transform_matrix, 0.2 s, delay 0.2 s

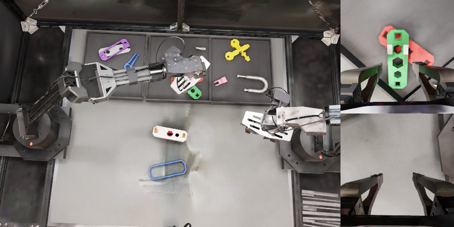R 11 -269 102, -1 0 -100, -32 -95 0, 49. L 191 -40 49, 10 4 -99, 74 -67 5, 49. Camera -164 10 1061, 23 1 -97, 5 -100 0
right matrix: 0.947 -0.320 -0.007 0.011 -0.320 -0.947 0.004 -0.269 -0.008 -0.002 -1.000 0.102; gripper: 0.049
left matrix: 0.668 0.737 0.100 0.191 0.738 -0.674 0.038 -0.040 0.095 0.049 -0.994 0.049; gripper: 0.049

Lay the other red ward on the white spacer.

right matrix: 0.948 -0.319 -0.007 0.012 -0.319 -0.948 0.006 -0.269 -0.009 -0.003 -1.000 0.102
left matrix: 0.668 0.737 0.103 0.191 0.738 -0.674 0.033 -0.041 0.094 0.054 -0.994 0.038
